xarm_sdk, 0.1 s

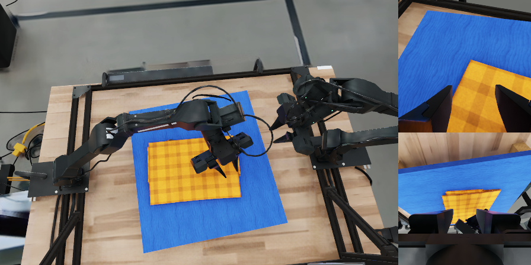R 19 -230 225, -13 62 -77, -99 -3 14, 40. L -66 -86 172, -67 -33 -67, -37 92 -8, 36. Camera -256 12 966, 38 -2 -92, -9 -100 -2
right.set_servo_cartesian([18.8, -229.9, 225.5, 169.9, 38.5, -94.3])
right.set_gripper_position(421)
left.set_servo_cartesian([-65.6, -86.3, 171.9, -172.8, -47.7, -163.3])
left.set_gripper_position(380)

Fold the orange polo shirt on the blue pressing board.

right.set_servo_cartesian([4.7, -252.8, 235.4, 176.6, 44.3, -91.9])
right.set_gripper_position(429)
left.set_servo_cartesian([-89.3, -112.0, 152.4, -163.8, -47.4, -174.2])
left.set_gripper_position(393)
